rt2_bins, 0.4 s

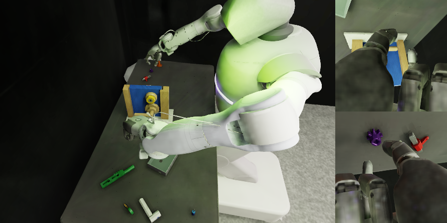R 541 -491 56, 15 9 -98, -76 65 -5, 32, tips -52 -70 199, -48 -109 198, -29 -73 101, -9 -76 96, 11 -84 87. L 518 238 183, 31 -19 -93, 76 -54 36, 34, tips -46 75 196, -46 117 196, -23 80 98, -2 81 92, 15 86 84. Camera 364 727 826, 4 -70 -72, -100 -5 0

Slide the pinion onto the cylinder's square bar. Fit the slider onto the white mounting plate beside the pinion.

0 128 128 128 128 128 128 163 128 128 128 128 128 128 128 128 128 128 128 128 128 128 128 120 172 120 172 116 112 159 128 128 128 128 128 128 128 128 128 128 128 128 128 128 128
